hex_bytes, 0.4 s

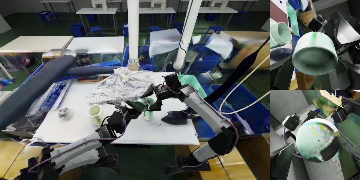R 55 524 364, -91 42 -1, 39 84 -38, 87. L 36 537 354, 52 -4 85, 27 -94 -20, 78. Camera 853, -1 75 66, 100 1 0

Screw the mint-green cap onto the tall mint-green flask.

7F78037FC8008008000008067ED7FF8008087FE959
